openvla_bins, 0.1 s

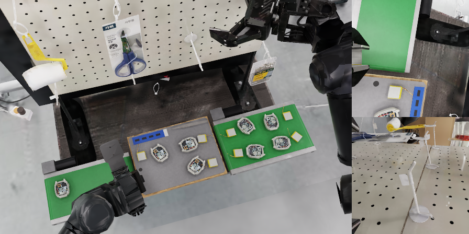R 72 -220 764, -94 -23 26, 30 -91 28, 107. L -140 179 1059, -17 3 98, 90 -39 17, 24. Camera 1198, 0 -42 -91

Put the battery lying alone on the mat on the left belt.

128 128 128 128 128 128 255 106 133 126 127 130 133 8
